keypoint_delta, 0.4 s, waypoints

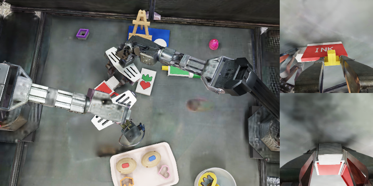R -79 999 310, -28 93 -25, 66 0 -75, 38. L -97 936 202, -24 93 28, -76 0 -65, 23. Camera 1015, 1 97 25, 100 -1 0

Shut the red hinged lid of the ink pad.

R503512499531502471481501528 L471484533536513468527513461
